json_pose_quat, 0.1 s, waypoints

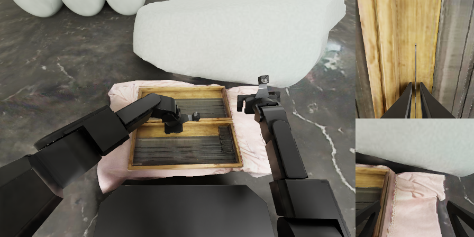R 614 -281 137, 85 -10 -52, -1 -98 17, 99. L 519 24 21, -1 -19 -98, -100 -4 2, 12. Base. Camera 217 26 639, 51 -1 -86, 0 -100 1
{"right": {"position": [0.614, -0.281, 0.137], "rotation": [0.079, 0.871, 0.037, 0.484], "gripper": 0.099}, "left": {"position": [0.519, 0.024, 0.021], "rotation": [0.072, 0.720, -0.688, 0.064], "gripper": 0.012}, "base": [0.000, 0.000, 0.000]}

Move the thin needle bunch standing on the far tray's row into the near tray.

{"left": {"position": [0.519, 0.026, 0.023], "rotation": [0.070, 0.720, -0.687, 0.066], "gripper": 0.014}, "base": [0.000, 0.000, 0.001]}
